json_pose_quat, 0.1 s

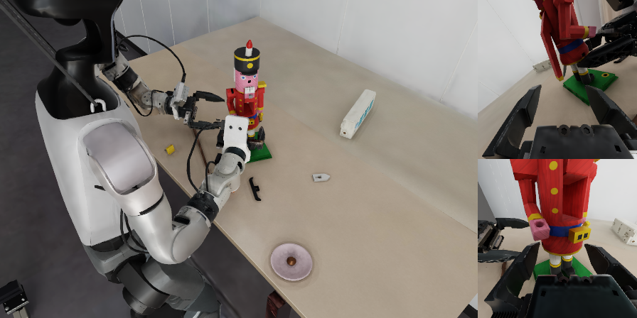R 331 19 81, 73 69 -4, 69 -73 0, 74. L 309 112 75, 72 -69 -6, -63 -62 -47, 69. Camera -66 -547 624, 40 61 -69, 83 -56 0
{"right": {"position": [0.331, 0.019, 0.081], "rotation": [0.257, -0.669, -0.265, -0.645], "gripper": 0.074}, "left": {"position": [0.309, 0.112, 0.075], "rotation": [0.090, 0.590, -0.427, 0.679], "gripper": 0.069}}

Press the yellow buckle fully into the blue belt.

{"right": {"position": [0.331, 0.021, 0.089], "rotation": [0.260, -0.657, -0.267, -0.656], "gripper": 0.076}, "left": {"rotation": [0.090, 0.590, -0.428, 0.679], "gripper": 0.070}}
